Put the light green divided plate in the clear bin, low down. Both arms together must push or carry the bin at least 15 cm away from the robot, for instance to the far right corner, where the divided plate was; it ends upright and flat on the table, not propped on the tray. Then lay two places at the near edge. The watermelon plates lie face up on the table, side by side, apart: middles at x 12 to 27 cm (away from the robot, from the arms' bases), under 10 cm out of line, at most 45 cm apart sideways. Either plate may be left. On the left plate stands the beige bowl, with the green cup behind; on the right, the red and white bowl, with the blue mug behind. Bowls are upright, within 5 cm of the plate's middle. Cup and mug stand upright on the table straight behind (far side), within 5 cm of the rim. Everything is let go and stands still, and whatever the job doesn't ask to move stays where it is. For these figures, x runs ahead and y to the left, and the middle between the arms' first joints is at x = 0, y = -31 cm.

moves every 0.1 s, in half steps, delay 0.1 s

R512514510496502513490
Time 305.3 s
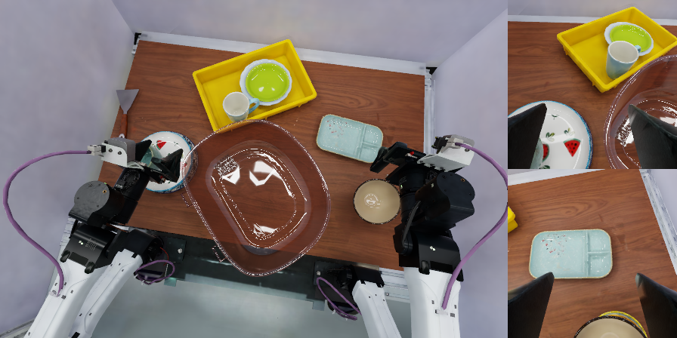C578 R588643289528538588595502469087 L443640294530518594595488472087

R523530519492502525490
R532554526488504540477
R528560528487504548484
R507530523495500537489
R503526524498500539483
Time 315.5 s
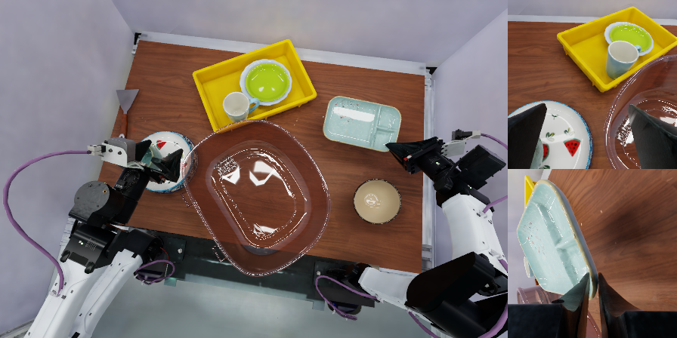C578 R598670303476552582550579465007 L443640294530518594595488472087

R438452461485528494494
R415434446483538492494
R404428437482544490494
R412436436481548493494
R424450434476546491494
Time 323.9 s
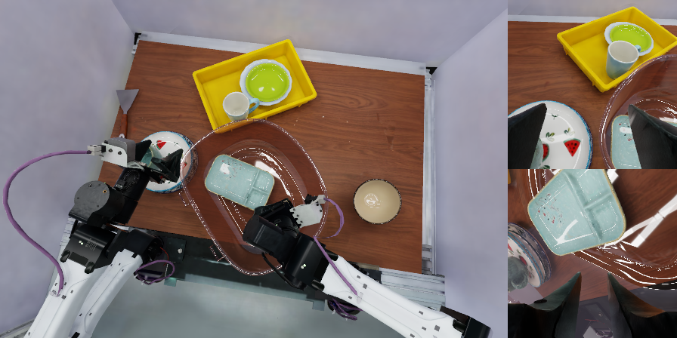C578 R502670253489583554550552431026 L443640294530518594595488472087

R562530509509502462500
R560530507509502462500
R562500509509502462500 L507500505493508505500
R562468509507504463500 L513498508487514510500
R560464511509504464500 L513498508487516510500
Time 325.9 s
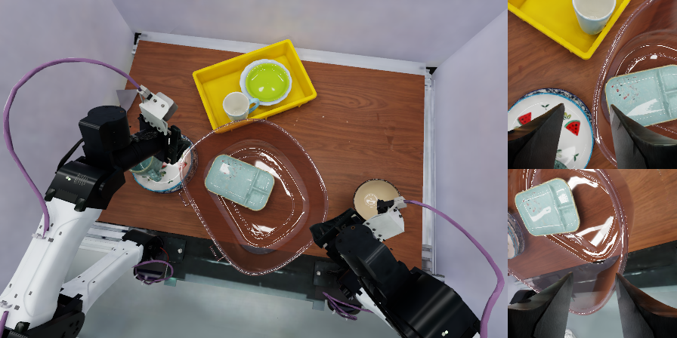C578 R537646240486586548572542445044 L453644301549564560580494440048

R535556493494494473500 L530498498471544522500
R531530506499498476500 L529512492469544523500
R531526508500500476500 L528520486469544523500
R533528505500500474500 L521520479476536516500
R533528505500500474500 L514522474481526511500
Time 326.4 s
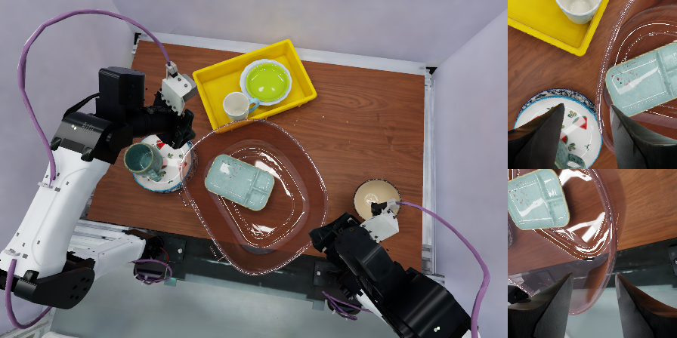C578 R537649238485587546574541447044 L458646306548579539569494427048

R535528505500502474500 L508518471488520504500
R535528505500502474500 L509512476494516501500
R535528503500502474500 L512514482496514499500
R535530503500502474500 L512520482494512499500
R535530503500502474500 L512526484494512499500
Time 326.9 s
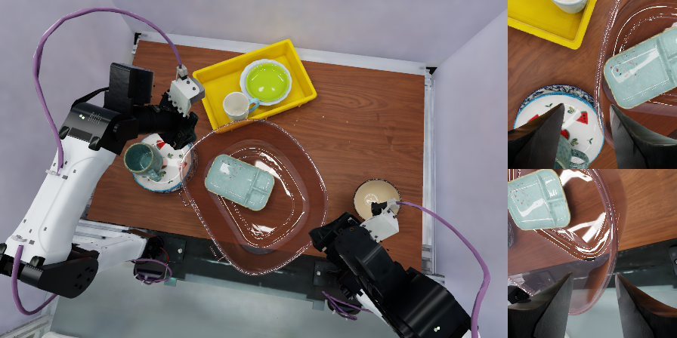C578 R537649238484587546574541447044 L457649305547581534566493425048

R535528503500502474500 L512524486494512499500
R535530503500502474500 L513518490496512499500
R535530503500502474500 L515512490498512498500
R535530503500502474500 L515510492497510496500
R535530503498502474500 L515508490497510496500
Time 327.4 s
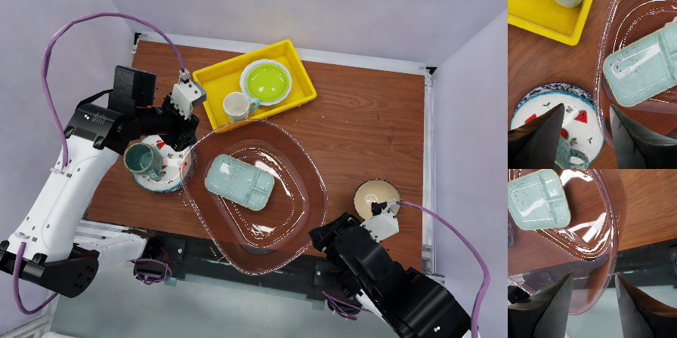C578 R537649239484587546574541447044 L457651304547582533565493425048

R537530503498502474500 L515508490497510496500
R535526503500502474500 L513508490497510496500
R535524505500502474500 L512508488497510496500
R535524505500502476500 L512506488497510496500
R535524505500502476500 L512506488497510496500
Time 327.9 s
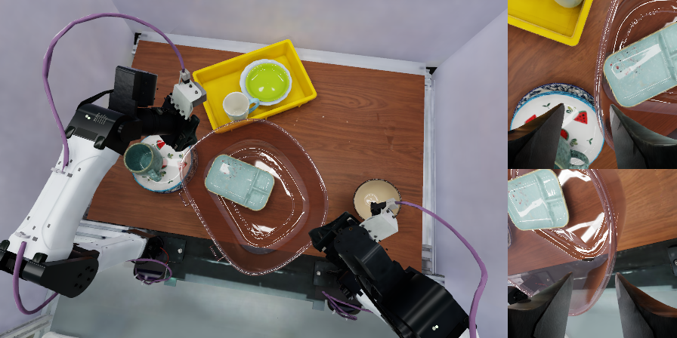C578 R537650238485588546574541447044 L457651304547582532565493425048

R535524505500502476500 L513504490497510496500
R533524505500502476500 L513504490497510496500
R533524505500502476500 L513504490497510496500
R533524505500504476500 L513504490498510498500
R533524505500504476500 L513504490498510498500
R533522505500504476500 L513504490498508498500
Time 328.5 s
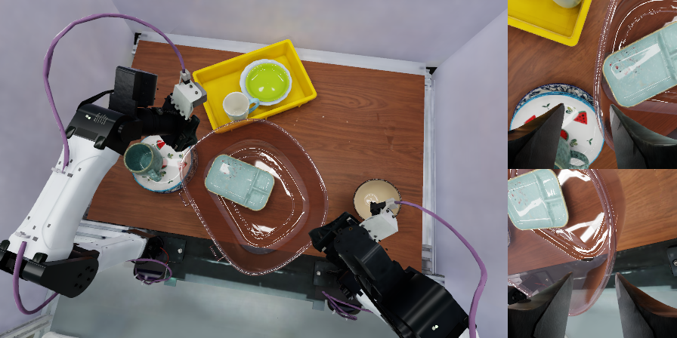C578 R537650238485588546575540447044 L457651304547582532564493424048

R533522505500504476500 L511504490498508498500
R533522505500504476500 L511504490498508498500
R533524505500504476500 L509504491498506498500
R533524505500504476500 L509504491498506498500
R533522503501502478500 L509504491498506498500
R531518504501502478500 L509504491498506498500
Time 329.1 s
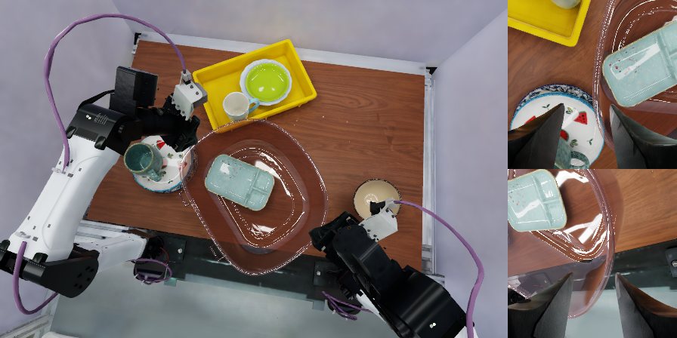C578 R537651239486588545575539447044 L457651304548582532564493424048

R531516504501502480500 L509504491498506498500
R531516504501502480500 L509504491498506498500
R531516504501502480500 L505504493
R531516504501502480500 L503502495
R529516504501504480500
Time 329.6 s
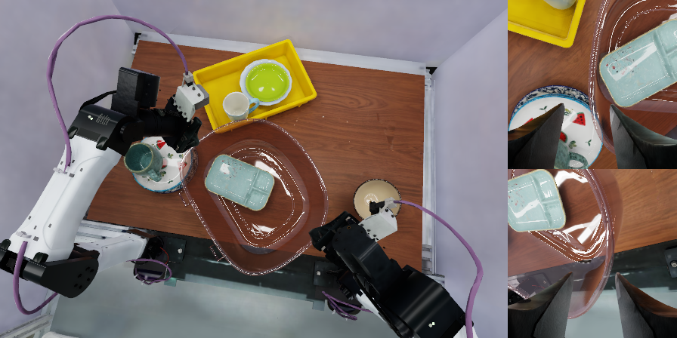C578 R538651239487588545576538447044 L458652303549582530562492422048

R527514502501504482500
R525514502502504484500
R523512503502502486500
R523512503500502486500
R523510503500502486500
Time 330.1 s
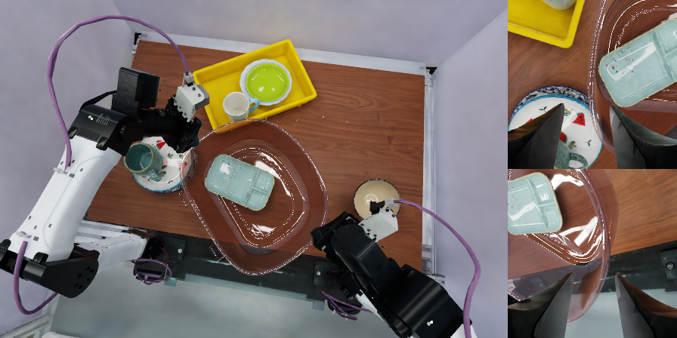C578 R538652239489588545577537447044 L459652303549582530562492422048

R521510503502504486500
R521510503500504486500
R521510503500504488500
R521510503500504488500
R520508501502504488500
R520508501502504488500
R525526506503506481500 L502518498
R528542510507510477500 L504536497498502500500
R524558513507510477500 L506548497
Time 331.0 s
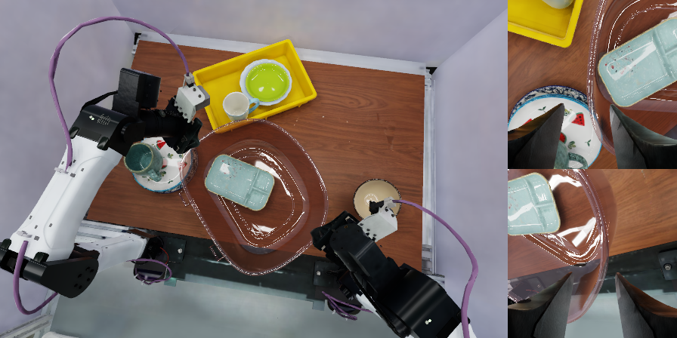C578 R539654238492589544578533447044 L458655302549583528562490422048

R513558520510510482500 L507546505
R506552527512510488500 L510540511509500495500
R498550531513508492500 L510536513511500494500
R500532526511508494500 L508516515511500494500
R501514524511508494500 L509492519513498494500
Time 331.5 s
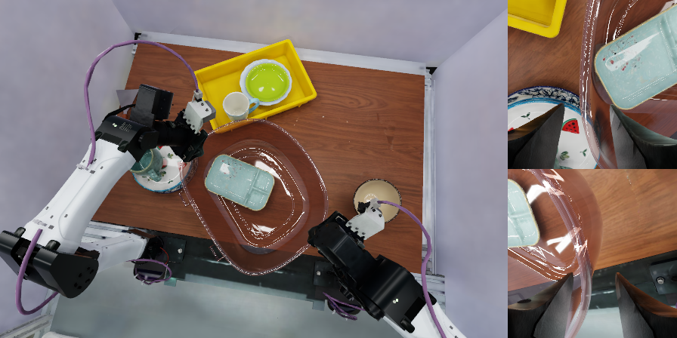C578 R539666239498590544579528446044 L459668299548585524561487422048

R505502521511506494460 L509478521513498494460
R509500517509506493460 L506478515511498494460
R512502514509506493470 L504480512510498497465
R518502510506504489486 L496482515512498498485
R518502510506504489486 L496482515512500500485
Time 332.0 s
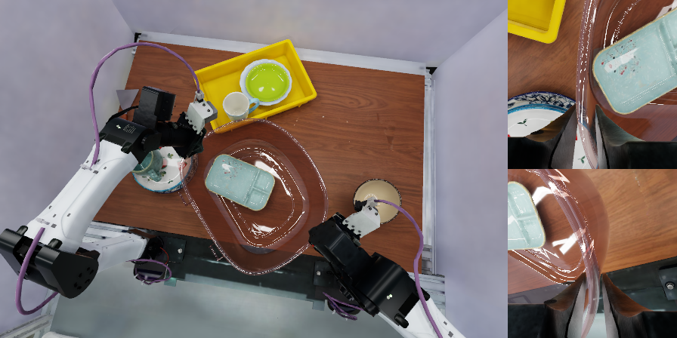C578 R538666240497589546578531445016 L460667300550583525561487422016

R518504510506504489486 L496482515512500500485
R511470517509506493490 L501440522520500495490
R503438524514506496490 L509400531525502490490
R505424523514506496490 L508386529525502492490
R505412523516506500490 L508378529525502492490
R507428523518506501490 L506402525523502493490
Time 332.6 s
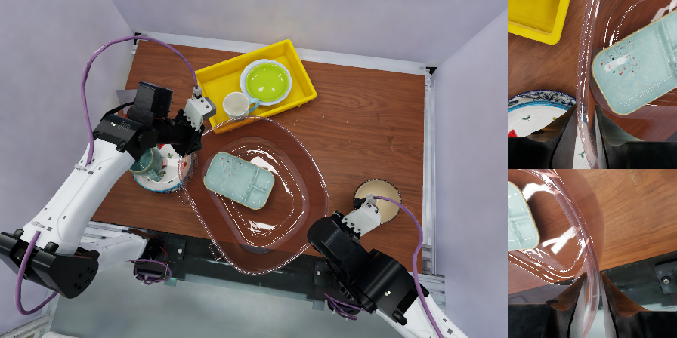C578 R538661241500590544579527445014 L461660301550582527562488422016

R505448518516506502490 L505430520519504493490
R503462518514504502490 L503446518519504493490
R503466518514504502490 L503450520520504495490
R503466518514504502490 L503450520519504493490
R503466520514504502490 L503450520519504493490
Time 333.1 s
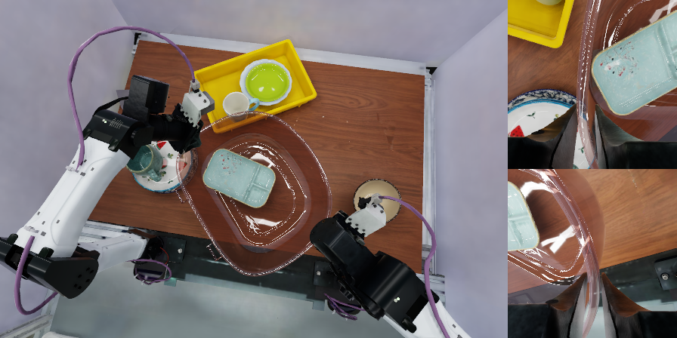C578 R538658241500590544579527445014 L461657301550582527562488422016

R503466520514504502490 L503450520519504493490
R503466520516504502490 L503450520519504493490
R503466520517506504490 L503448520519504493490
R503466520516506502490 L505450520520504495490
R503466518514504502490 L505456518518504495490
R505466518514504502490 L504462516518504495490
R505468518514504502490 L502466516516504496490
R505468518514504502490 L504466516516504496490
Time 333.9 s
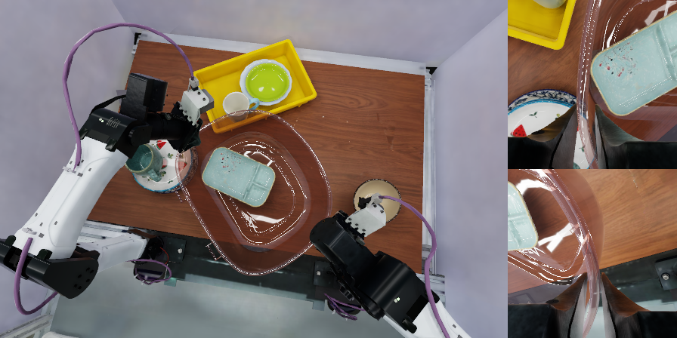C578 R538658241500590544579527445013 L461655302550582528562488422015

R521450533519496505490 L498458500516494498490
R536430549524486511490 L492452487516482498490
R554432567522474509490 L495452479518470497490
R566440575521466505490 L498456474522466497490
R555454569520468501490 L497472480520468499490
R551462575518466499490 L495484482518468499490
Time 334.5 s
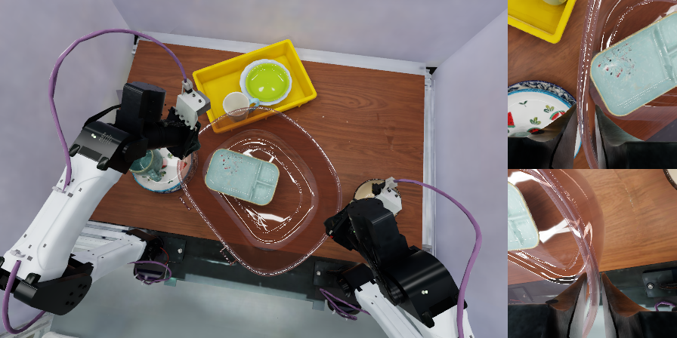C578 R548654248491589544585530457014 L462651296547580537573488433016

R551466584518464497490 L495488482518464499490
R544464578520468497490 L494488489518468499490
R541464587522464499490 L487486478518462501490
R538462594522462499490 L481488468517458504490
R533462604522456499490 L473494455515450504490
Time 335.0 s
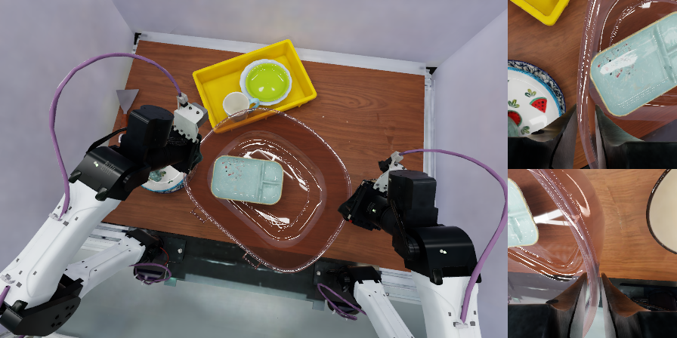C578 R556655258483590539593529475014 L463652288540580545585487448016

R520464608520452501490 L462498449513448504490
R501466605519452503490 L456502446511448506490
R488466599517450506490 L453504444509446507490
R478468596515450506490 L456510446507446507490
R469470589513448506490 L458514446505448509490
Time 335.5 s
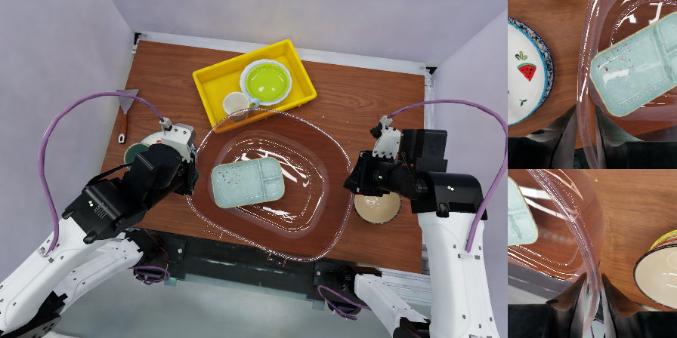C578 R558654275472590532596528504014 L460651276526578557596487475016

R467478590511450506490 L462524449502448512490
R463484592511450508490 L468532450500448514490
R470482569511462508490 L473530466500460514490
R473492567511466508490 L480538471500464514490
R474498560511470508490 L484544474498470514490
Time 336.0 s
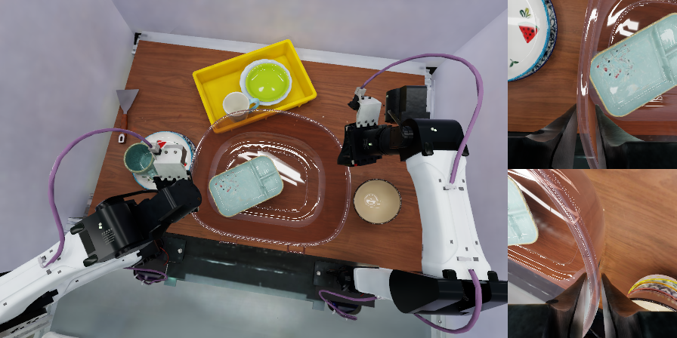C578 R555658289465591522592529526014 L460654267512580559599486499016

R475500564511470508490 L488546473498470512490
R475494552513476508490 L482538485500476514490
R477494540513484508490 L480540489500482514490
R482490529515488508490 L479540495502488512490
R484492529518490510490 L479542497504492512490
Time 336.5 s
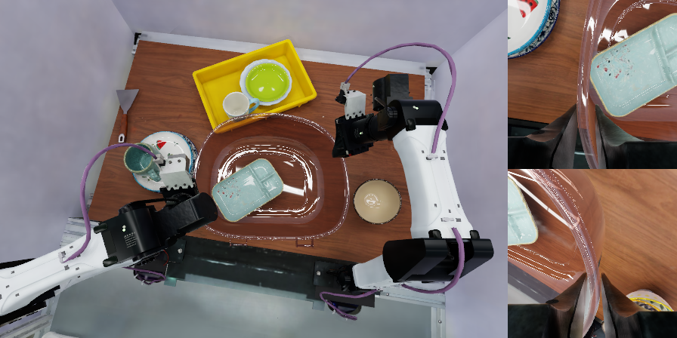C578 R554664294464592515589529534014 L462659263505582557598486511015

R484496529516490510490 L482542499504494514490
R482498527516492512490 L479538497502496514490
R481498525514492512490 L479534495502498514490
R481500523514492512490 L479534495502498516490
R481500525514492512490 L481534493500498516490
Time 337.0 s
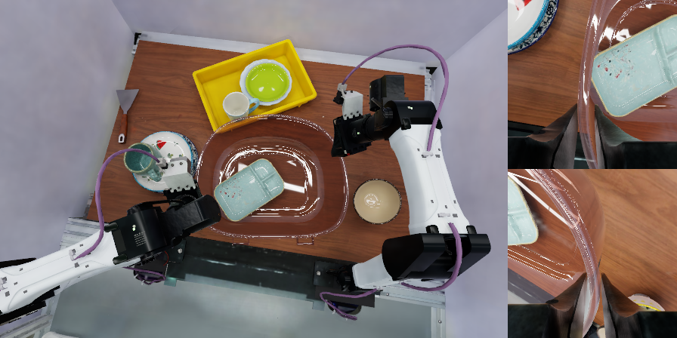C578 R554666296464592516589528536014 L462663263505582557598485513014

R481504525514492510490 L481538493500498514490
R481504525514492510490 L481536495500498516490
R483504525512492510490 L481534495500500516490
R485504524512492510490 L483530496502502514490
R485504524512492510490 L483530496502502514490
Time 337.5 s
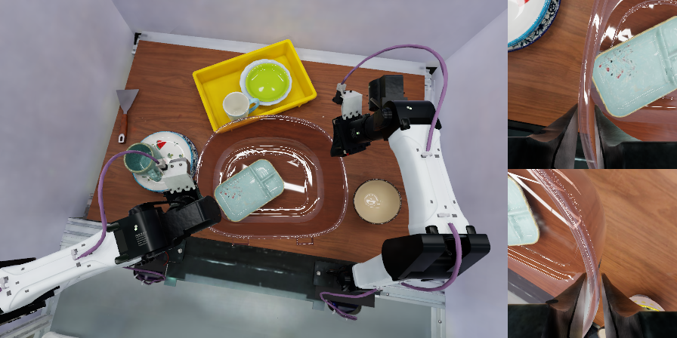C578 R554666296464592516589528536014 L462665263504582557598485515014

R485504524512492510490 L483528496502502516490
R485504524512492510490 L483528496502502516490
R485504524512492510490 L485528496502502516490
R485504524512492510490 L485528496502502516490
R487504524512492510490 L486526498502502516490
R487504524512492510490 L484526498502502516490
R485504524512492510490 L484526498502502516490
R487504524512492510490 L484526498502502516490
R487504524512492510490 L484526498502502516490
R487504524512492510490 L486526498502502516490
R487504524512492510490 L486526498502502516490
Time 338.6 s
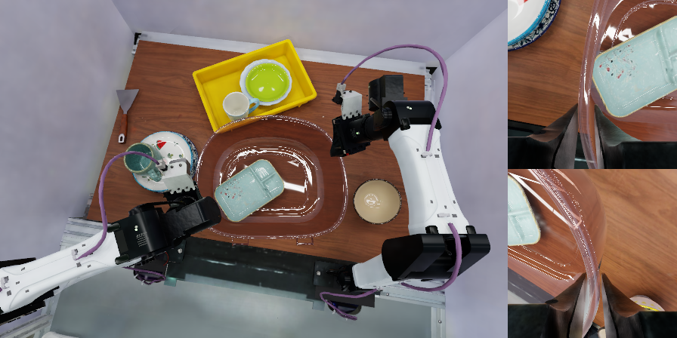C578 R553666296463592516589529536015 L461666262504582556598485516014

R489506524511494508490 L486520500502502514490
R489506524511494508490 L488516502502502512490
R491508524511494508490 L488514502502502512490
R491508524511494508490 L488512502504502512490
R486494528516494510490 L493508507505502509490
R482480531520494513490 L496502511507502507490
R482480531520494513531 L496502511507502507531
R482482531520494513530 L496502511507502507531
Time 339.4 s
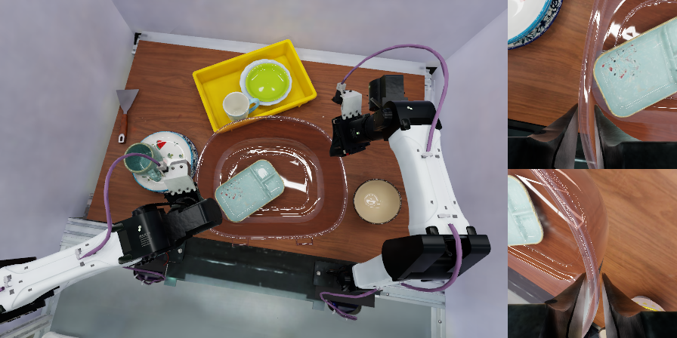C578 R553665296462591517588530537017 L461667262503583556598487515015

R484482529518494512527 L496502511507500507528
R492488513511496506500 L494500513507496505500
R494490503507496503500 L492500511507494503500
R496490501505496503500 L490498512507494503500
R498490498 L490498512507492503500
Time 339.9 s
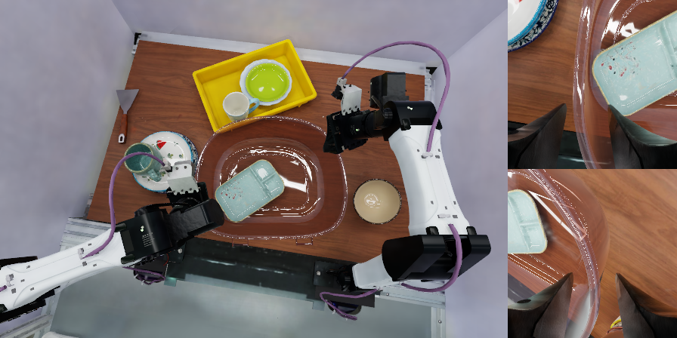C578 R551665300458588522586531540044 L462667262504583556599488511043

R512458500505500503500 L484466512507492503500
R526426500504502501500 L478432515507492503500
R534402497 L477406511504492501500
R535400489 L479396507502490500500
R523440448488500500500 L474420500498490502500
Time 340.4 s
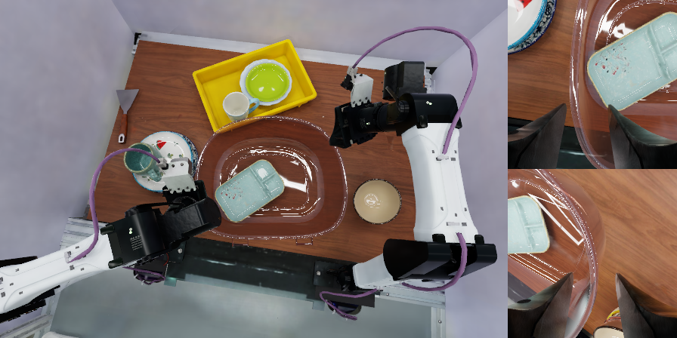C578 R555651303459586530587527542044 L463656262508581558598484510043

R513476421478498499500 L471446496495490507500
R505494408475498498500 L473464494495490507500
R506488414481498497500 L477470495495490505500
R506478432492500497500 L481476497496490503500
R508474444495500495500 L484484500498488500500
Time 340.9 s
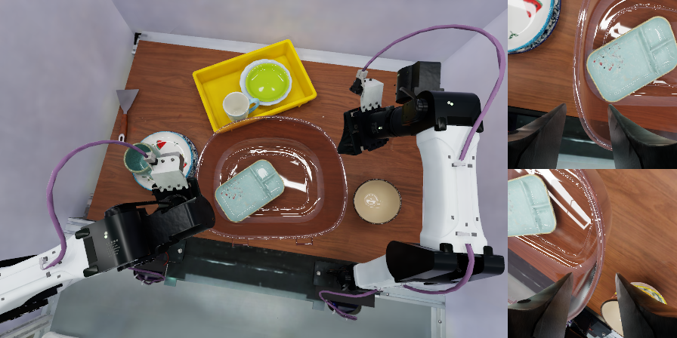C578 R556649293459589520587532539044 L462648261506582557599486510043

R509480450495500495500 L486490502498488500500
R511488454493500493500 L486492504498488500500
R511492454491502493500 L488490504498488498500
R512490456493502493500 L490490503500488498500
R512488458493502493500 L490488503499488496500
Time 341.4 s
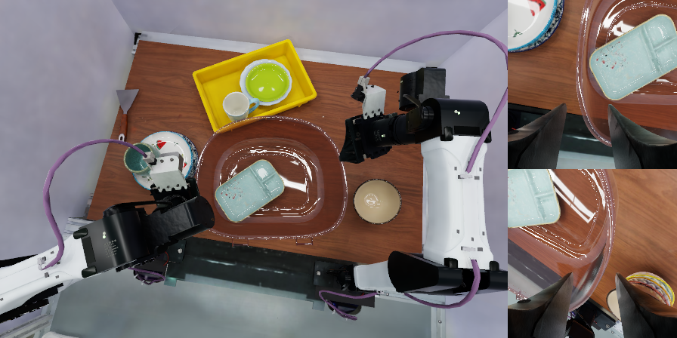C578 R557648288459590518587532538044 L461648261505583556599488510043

R512486458495500493500 L491488505499488496500
R510488460495500493500 L491488505499488496500
R511490466495500495500 L491488505500488498500
R510490470495500495500 L491488505502488498500
R509492476497500494500 L491488505502488498500
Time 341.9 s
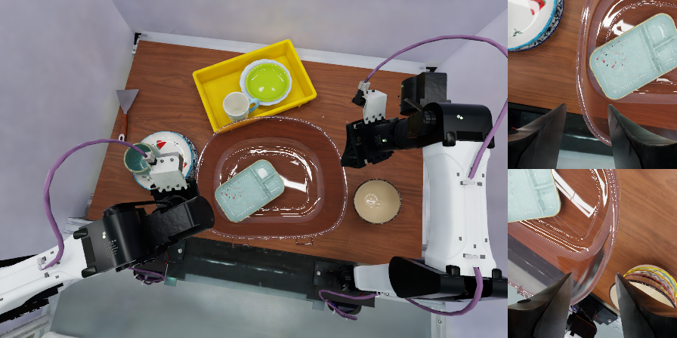C578 R557647285460590517587531537044 L461648261505583556599488510043

R509492476 L491488505502488498500
R509492478 L489488508502488498500
R509490478 L489488508502488498500
R509490478 L491488507501488496500
R507490479 L491488507501488496500
R509490478 L491488507501488496500
R507490479 L491488507502488498500
R507490479 L491488505501488496500
R507490479 L491488507501488496500
R507490479 L489488508502488498500
R507490479 L491488507501488496500
R507490481 L491488505501488496500
R506494487 L491488507502488498500
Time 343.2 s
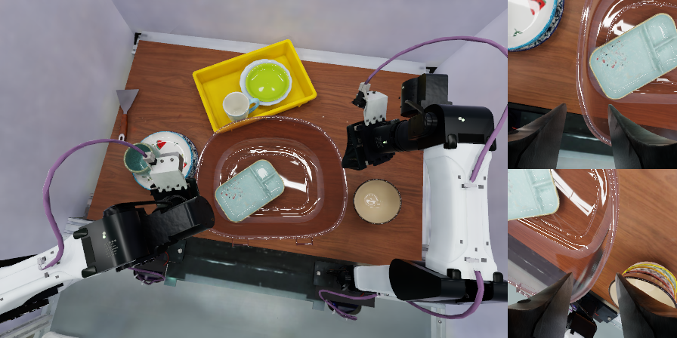C578 R558646284462591518588529537044 L461648261505583556599488510043

R505500493 L491488507502488498500
R504504497 L489488508501488496500
R502504500 L489488508501488496500
R502504500 L491488507502488498500
R502504500 L491488505501488496500
R502504500 L491488505501488496500
R502504500 L489488508501488496500
R502504500 L491488507501488496500
R502504500 L491488507501488496500
R500504500509510495500 L491488505502488498500
R500502500521518489500 L491488505502488498500
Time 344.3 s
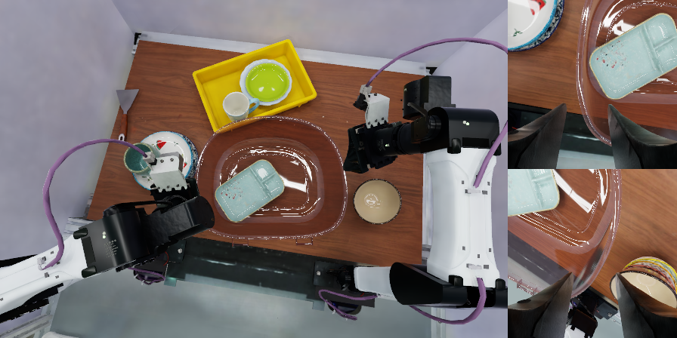C578 R558646282463591516588529537044 L461648261505583556599488510043

R499496490532530487500 L491488505501488496500
R493480491546536485500 L491488507501488496500
R488478484553540486500 L491488507501488496500
R488482484553542486500 L491488507501488496500
R486490476551544489500 L483492525510486488500
